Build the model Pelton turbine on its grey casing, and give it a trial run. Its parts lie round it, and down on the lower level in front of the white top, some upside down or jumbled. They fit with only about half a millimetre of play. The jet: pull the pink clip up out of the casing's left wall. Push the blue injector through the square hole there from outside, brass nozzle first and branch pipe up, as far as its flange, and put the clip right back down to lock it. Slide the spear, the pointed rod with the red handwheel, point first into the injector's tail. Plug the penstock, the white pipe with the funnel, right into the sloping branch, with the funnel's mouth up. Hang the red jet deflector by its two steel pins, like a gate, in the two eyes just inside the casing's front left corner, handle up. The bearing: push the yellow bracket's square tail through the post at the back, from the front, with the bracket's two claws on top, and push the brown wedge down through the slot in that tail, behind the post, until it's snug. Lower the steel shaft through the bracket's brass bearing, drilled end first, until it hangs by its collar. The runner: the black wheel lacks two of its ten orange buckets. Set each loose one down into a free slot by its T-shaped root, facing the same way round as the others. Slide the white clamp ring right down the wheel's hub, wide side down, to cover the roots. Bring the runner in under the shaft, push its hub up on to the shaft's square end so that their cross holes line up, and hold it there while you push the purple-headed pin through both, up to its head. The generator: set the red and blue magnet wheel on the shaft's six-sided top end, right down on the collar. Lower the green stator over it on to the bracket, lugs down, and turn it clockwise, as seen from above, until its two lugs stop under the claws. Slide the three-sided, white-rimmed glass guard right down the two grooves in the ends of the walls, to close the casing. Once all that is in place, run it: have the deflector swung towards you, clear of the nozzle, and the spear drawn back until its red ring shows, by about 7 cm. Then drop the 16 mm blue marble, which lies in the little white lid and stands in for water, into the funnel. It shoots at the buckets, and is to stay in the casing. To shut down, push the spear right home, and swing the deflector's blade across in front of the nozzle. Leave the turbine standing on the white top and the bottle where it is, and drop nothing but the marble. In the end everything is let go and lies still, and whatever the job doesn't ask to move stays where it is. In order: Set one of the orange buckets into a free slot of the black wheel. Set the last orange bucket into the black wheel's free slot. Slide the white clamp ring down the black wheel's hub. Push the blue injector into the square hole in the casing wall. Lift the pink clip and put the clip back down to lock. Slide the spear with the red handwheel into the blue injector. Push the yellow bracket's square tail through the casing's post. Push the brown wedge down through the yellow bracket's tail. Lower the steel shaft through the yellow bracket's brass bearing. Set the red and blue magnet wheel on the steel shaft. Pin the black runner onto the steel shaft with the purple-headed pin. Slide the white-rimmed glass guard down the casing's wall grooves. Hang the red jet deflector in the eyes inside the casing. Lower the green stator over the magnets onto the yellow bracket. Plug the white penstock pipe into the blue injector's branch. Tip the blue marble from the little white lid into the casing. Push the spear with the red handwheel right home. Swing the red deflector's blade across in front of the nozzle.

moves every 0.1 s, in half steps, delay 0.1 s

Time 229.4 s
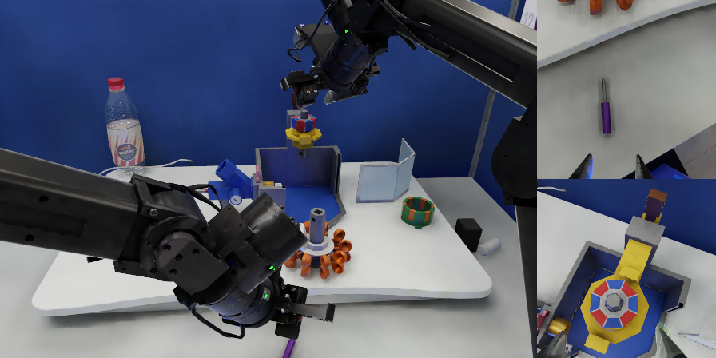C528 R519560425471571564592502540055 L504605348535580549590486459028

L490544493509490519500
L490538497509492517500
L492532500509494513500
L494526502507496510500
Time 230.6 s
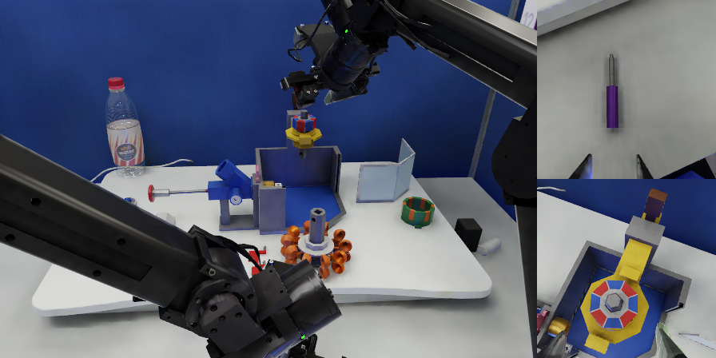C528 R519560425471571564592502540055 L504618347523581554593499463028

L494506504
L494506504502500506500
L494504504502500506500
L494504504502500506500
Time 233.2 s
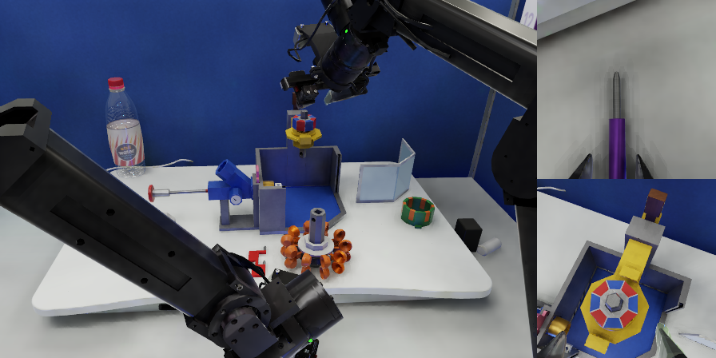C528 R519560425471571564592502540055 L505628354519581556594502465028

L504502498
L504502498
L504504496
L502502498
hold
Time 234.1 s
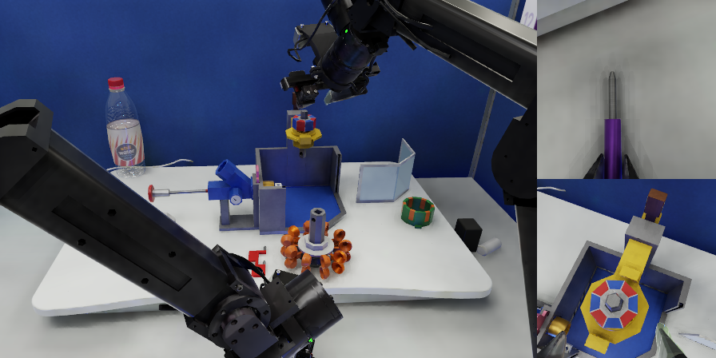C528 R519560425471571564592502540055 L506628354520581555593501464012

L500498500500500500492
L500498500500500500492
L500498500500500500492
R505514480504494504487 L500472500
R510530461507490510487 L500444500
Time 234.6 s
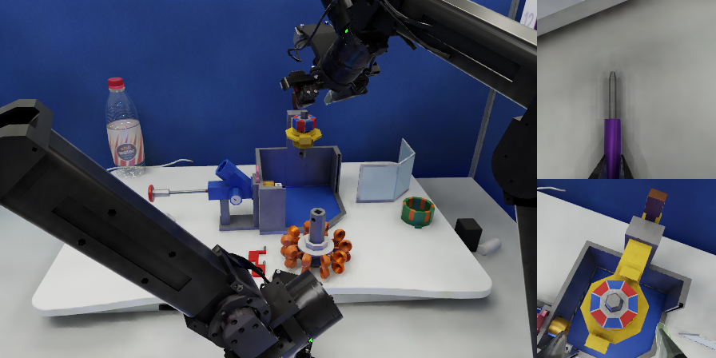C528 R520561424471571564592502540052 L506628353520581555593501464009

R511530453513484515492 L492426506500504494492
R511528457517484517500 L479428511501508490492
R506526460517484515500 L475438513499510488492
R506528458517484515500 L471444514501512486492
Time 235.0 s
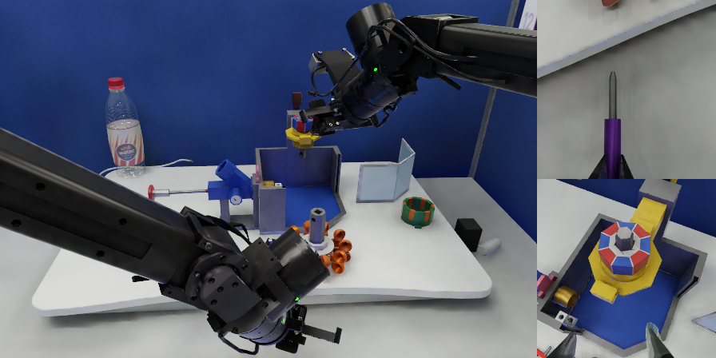C528 R524570413459564566588507548042 L503613356527579555592495461009

R509530452517482515500 L469446516505516482492
R509530452517482515500 L471446520507516480492
R507530452519482513500 L474452531509514477492
R509534450519482513500 L476458537512512475492
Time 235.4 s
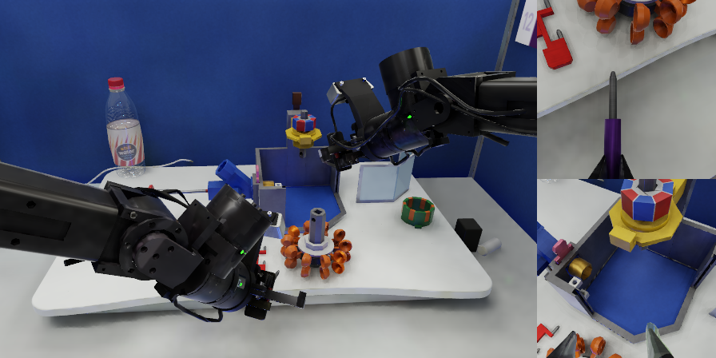C528 R527576404449555567583509555042 L496604359539574554588487455009

R509534450519482513500 L478462537513512477492
R507536452521482513500 L481464543517512477492
R505538452521482511500 L481468549522510475492
R502534458519484509500 L483472545521510477492
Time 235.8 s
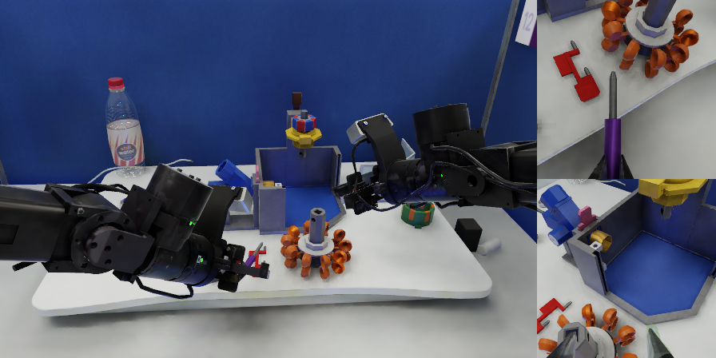C528 R530585393439543567576509564042 L490599367551564558584478450009

R500536462519484509500 L483472551525510477492
R498542464519484509500 L480472561531512476492
R497528476514488507500 L489476545525510481492
R491520485514488507500 L491474546529512484492
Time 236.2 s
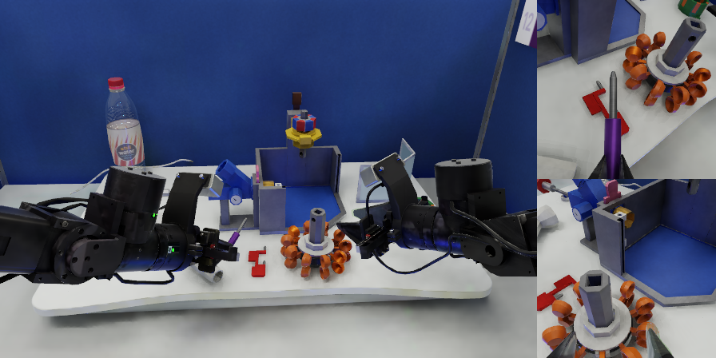C528 R531595385431532565570506571042 L483596378561547564579476443009

R487528487516488507500 L485476557535514484492
R480528497510490505500 L476478565541514486492
R477508511506494502500 L483474555541514488492
R481500513 L492474536533512492492
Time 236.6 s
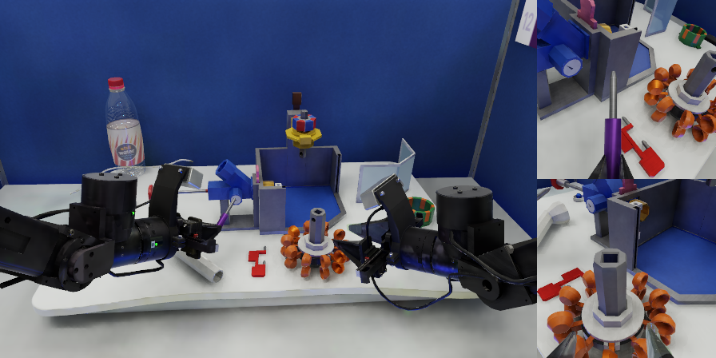C528 R528599384428527563567504574042 L479596387567532567574480436009

R492500508 L494476528528512496492
R496500504 L492480526526512498492
L492482526524510497492
L497480522522508497492
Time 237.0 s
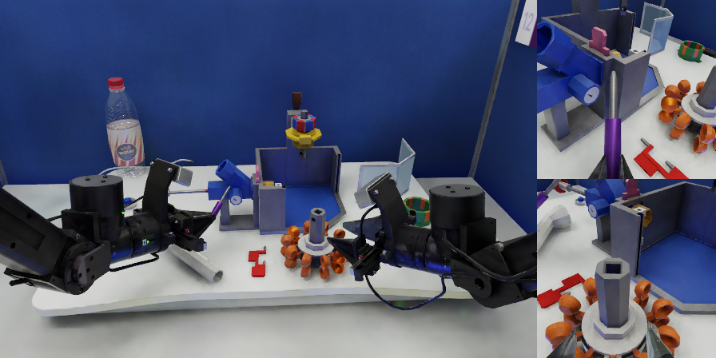C528 R527599385427526563566503575042 L476594394571520567570490429009

L501482512516506497492
L501484510512506499492
L499486512514506499492
L497488512514506499492
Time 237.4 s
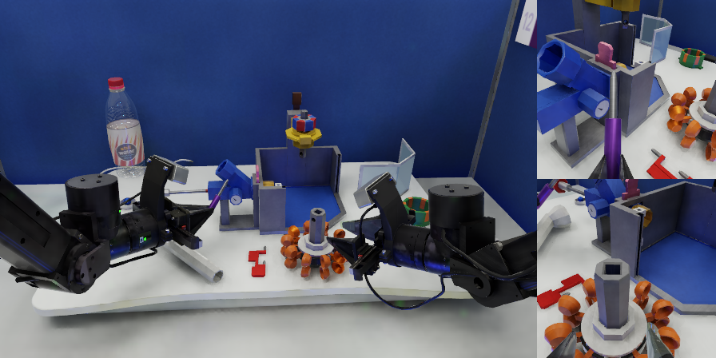C528 R527599385427526563566503575042 L476593396573516566568494427009

L497488512514506499492
L497486514516506499492
L500488508512506499492
L502488502508504498492
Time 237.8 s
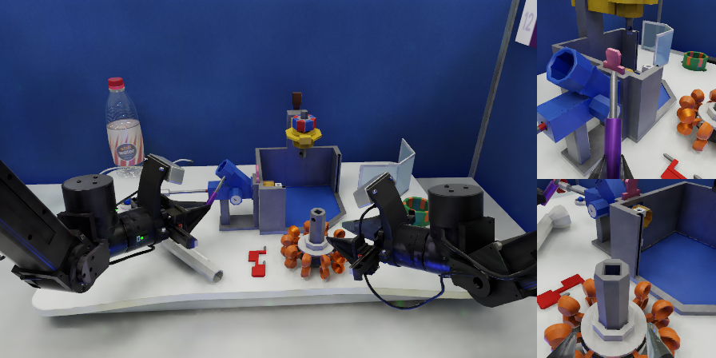C528 R527599385427526563566503575042 L474593398574512566567498426009

L504488500506502498492
L504490500
L504492500
L504492500
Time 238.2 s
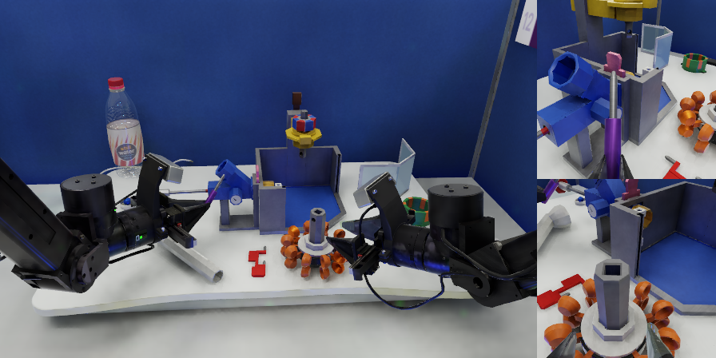C528 R527599385427526563566503575042 L474592398575511566566499425009

L502494500
L502496500
hold
hold
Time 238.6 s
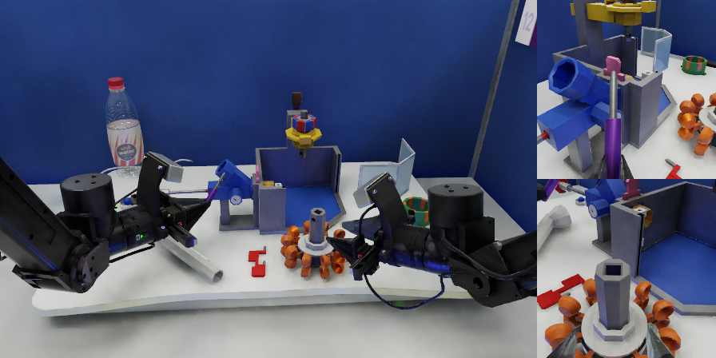C528 R527599385427526563566503575042 L474592398575510566566500425009

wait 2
R489504509
R477508519
R483506517
R489502517
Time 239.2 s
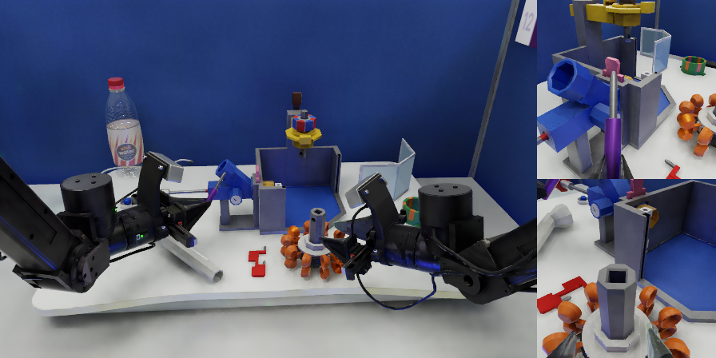C528 R524600387426526562565503576042 L474592398575509566566500425009

R487504517
R489504515
R491504513
R491502512
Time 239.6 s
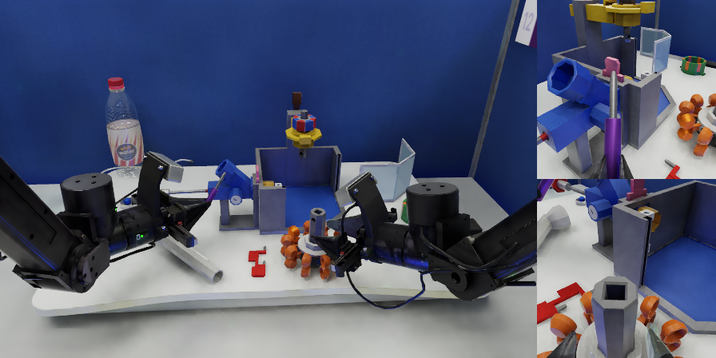C528 R521601389426526562565503576042 L474592398575509566566500425009

R491504512
R498502508
R498502508
R493502512
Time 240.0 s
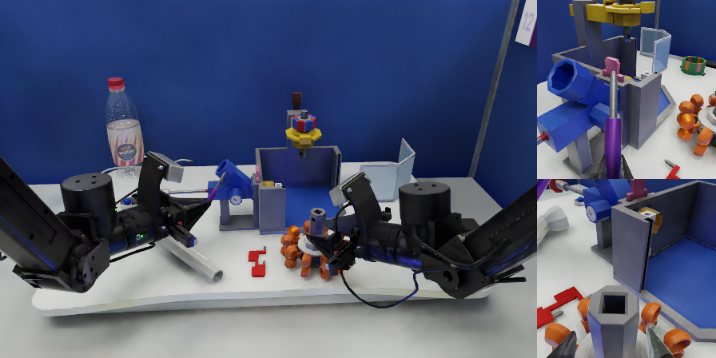C528 R519602391426526562565503576042 L474592398575509566566500425009

R493504510
R500502506
R502500504
R504500502
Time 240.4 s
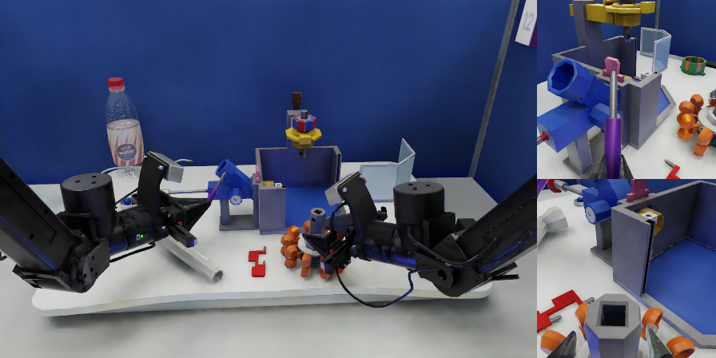C528 R518602392426526562565503576042 L474591398575509566566500425009

R504500502
R504500502
hold
R502500500500502502460
R502500500500502502460
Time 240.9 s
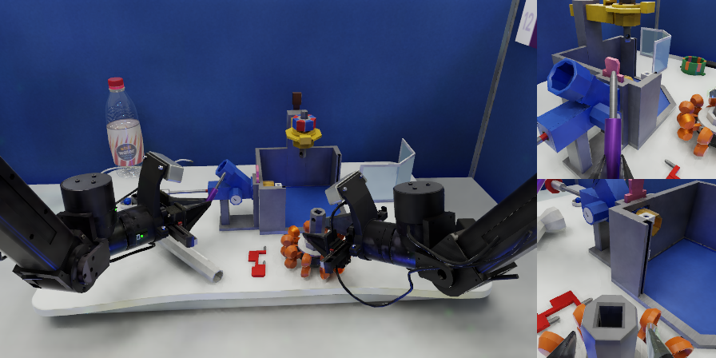C528 R518602392427526563566503575035 L474591398575509566566500425009

R502500500500500500472
R500502500500500500476
R500502500500500500476
R500500500500500500476
R504476504500500498490
R507452510500498496490
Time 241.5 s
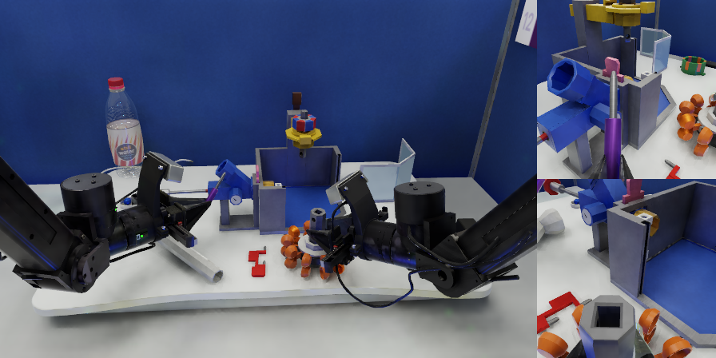C528 R519602392427526563566504575024 L474591398575509566566500425009

R516444533501496490490
R521446551501492484490
R521466545499490484490
R511486549500490492490
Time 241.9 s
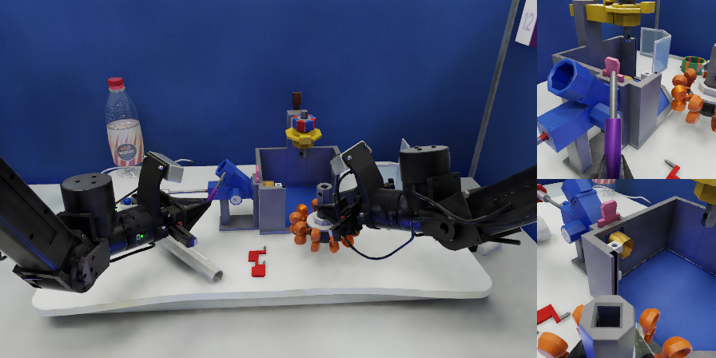C528 R522593400429532562566500575024 L474591398575509566566500425009

R502500560502488500490
R500496566504490504490
R494492568508492508490
R488494569509492513490
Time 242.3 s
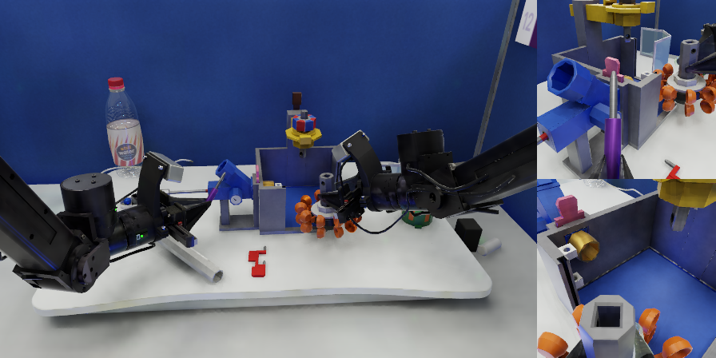C528 R524596413426535558562501578024 L474591398575509566566500425009

R488496559509492513490
R485492553509492511490
R479488551509492511490
R482486541508494508490
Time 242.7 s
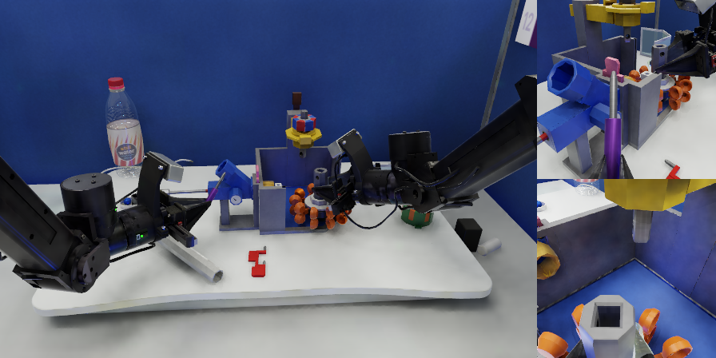C528 R522599423424531557560503580024 L474591398575509566566500425009

R482484531506496506490
R478482525506496504490
R479484521506496504490
R481486517506496504490
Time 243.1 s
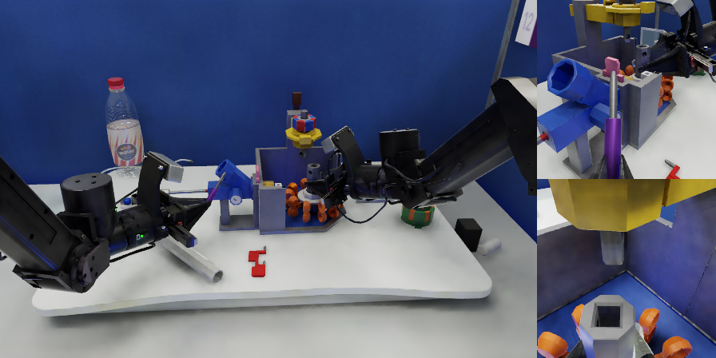C528 R519600429422529556559504581024 L474591398575509566566500425009

R483486515506498504490
R483484513506498502490
R483484513
R485486513
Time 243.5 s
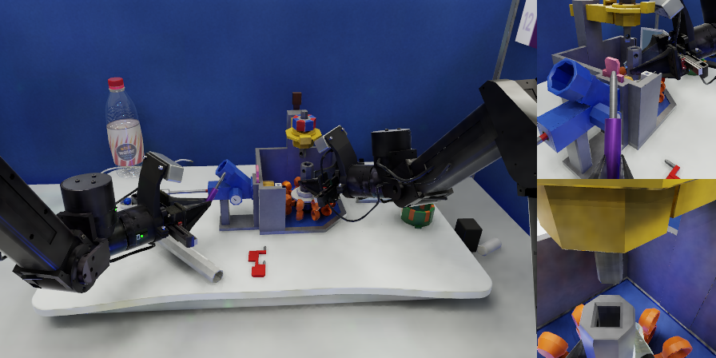C528 R517600431421528555558504581024 L474591398575509566566500425009

R489488511
R494486508
R496486506
R496486504
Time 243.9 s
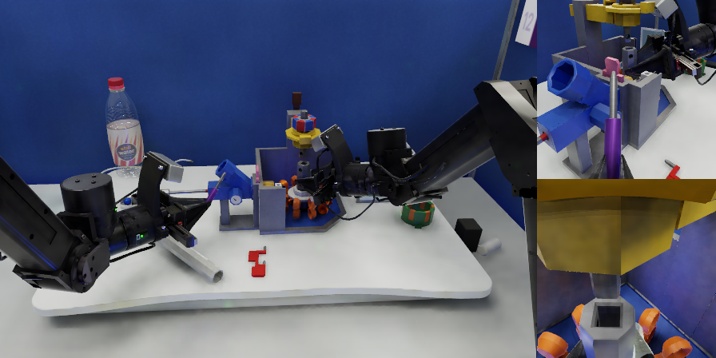C528 R516600432421528555558503581024 L474591398575509566566500425009

R496486504
R498486504
R498488504
R498488504
R498490504
R498492502
R498494500
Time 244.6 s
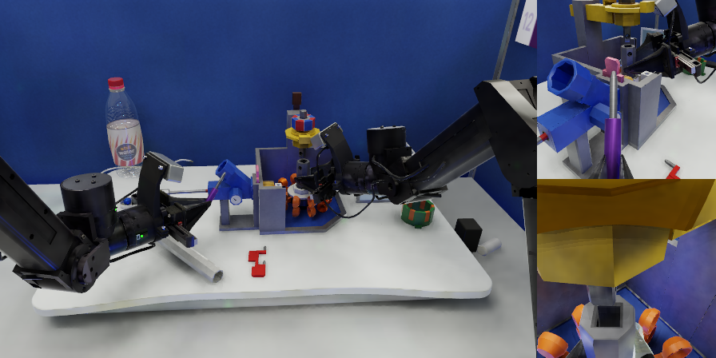C528 R516599432421527556558503581024 L474591398575509566566500425009

R498496500
R498496500
R498496500
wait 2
R498496500502506502490
R496496500500510502490
R496496500500508500490
R496498500
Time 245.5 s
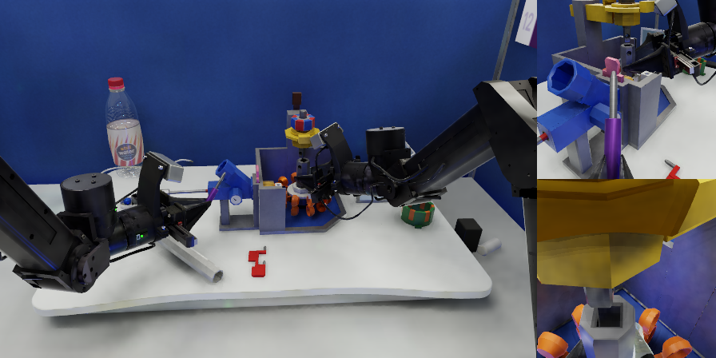C528 R516599433423526558561503579024 L474591398575509566566500425009

R496498500
R496498500
R496498500
R496498500
R496496500
R496498500
R496498500
R496498500500504500490
R496498500
R496498500
R496498500
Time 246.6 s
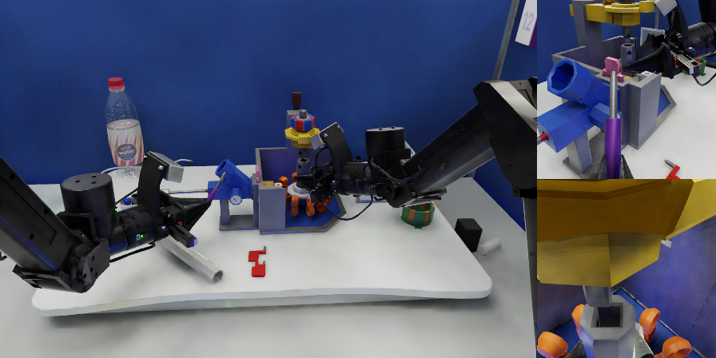C528 R516599433424526559562503579024 L474591398575509566566500425009

R496498500
R496498500
R496498500
R496498500
R496498500
R496498500
R496498500
R496498500
R496498500
R496498500
R496498500
R496498500
R496498500
R496498500
R496498500
R496496500
R496496500
R496496500
R496494500
R496492498
R496490500
R496488500
R494486500
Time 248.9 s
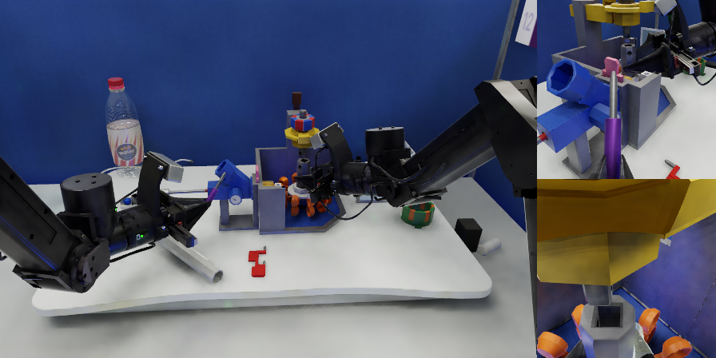C528 R516599433424527559562503578024 L474591398575509566566500425010

R494482500
R494480500
R494480502
R494488500
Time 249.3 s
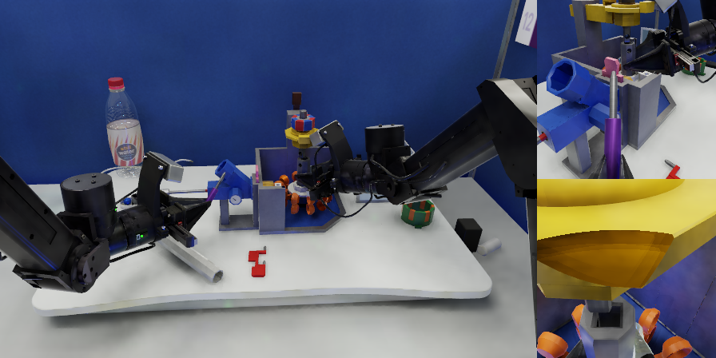C528 R515597433424526560563503578024 L474591398575509566566500425010

hold
hold
R504500498
hold
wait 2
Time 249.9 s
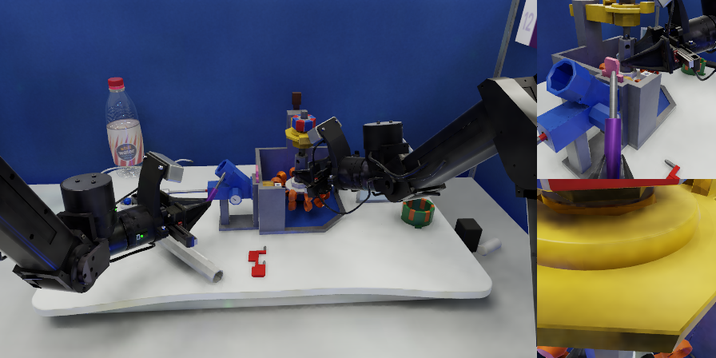C528 R515596433424526560563503578024 L474591398575509566566500425010

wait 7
R500498500
R500498500
R500494500
R500492500
R500490502
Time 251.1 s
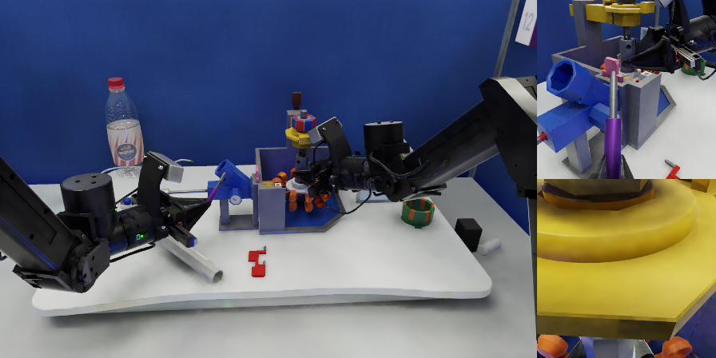C528 R515596432424526560563503578024 L474591398575509566566500425010

R498486502
R498482502
R498480502
R498478502
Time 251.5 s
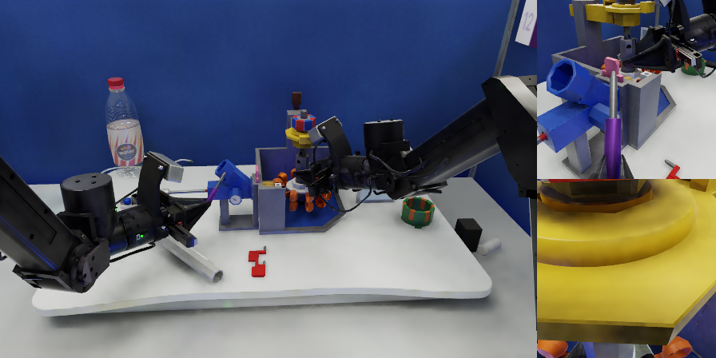C528 R515596432425528560563504578024 L474591398575509566566500425010

R498478502
R498484502
R498488502
R498488502
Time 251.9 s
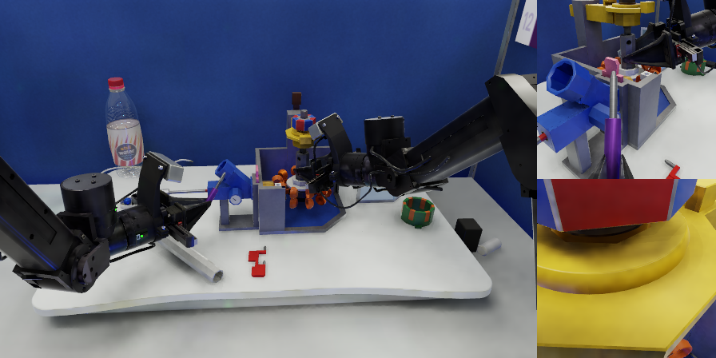C528 R515595432425527560563504578024 L474591398575509566566500425010

R498488502
R498488502
R498490502
R498494502
hold
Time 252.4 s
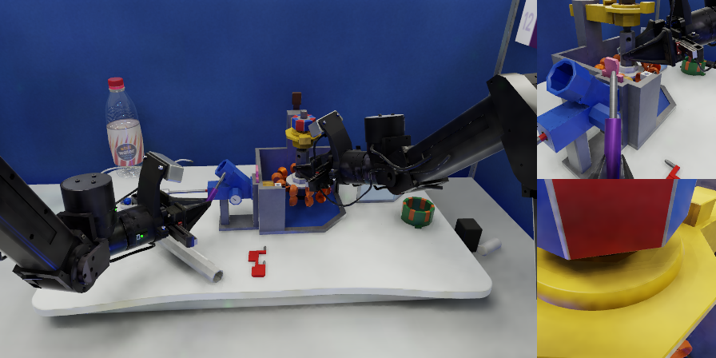C528 R515593432424526560563503578024 L474591398575509566566500425010

hold
hold
hold
hold
R502498500
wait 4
L514494507486502503492
L525488512472504504492
L531488514462504506492
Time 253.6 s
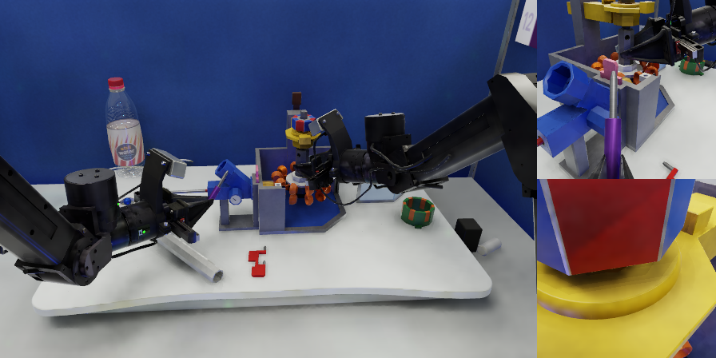C528 R515593433424526560563503578024 L476590400576513564565497424009

L529498512455502507492
L529500512455502509492
L529498510455502509492
L529498510457502511492
